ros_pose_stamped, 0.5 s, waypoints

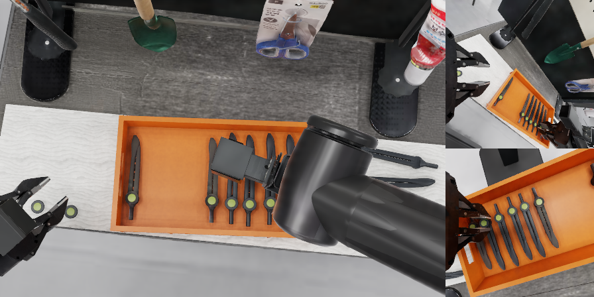R 417 -118 34, 0 0 -100, 96 -29 0, 20. L 383 231 123, 64 -34 -68, -65 -71 -26, 30. Camera 298 -21 950, 21 2 -98, 9 -100 0
right_pose: {position: {x: 0.4171, y: -0.1184, z: 0.0342}, orientation: {x: 0.804, y: 0.594, z: 0.000, w: 0.001}}
right_gripper: {position: 0.0201}
left_pose: {position: {x: 0.3826, y: 0.2313, z: 0.1232}, orientation: {x: 0.835, y: -0.379, z: 0.397, w: 0.025}}
left_gripper: {position: 0.0304}

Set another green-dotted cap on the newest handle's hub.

right_pose: {position: {x: 0.4154, y: -0.1188, z: 0.0298}, orientation: {x: 0.804, y: 0.595, z: -0.001, w: 0.001}}
right_gripper: {position: 0.0105}
left_pose: {position: {x: 0.3820, y: 0.2312, z: 0.1230}, orientation: {x: 0.836, y: -0.375, z: 0.399, w: 0.023}}
left_gripper: {position: 0.0312}
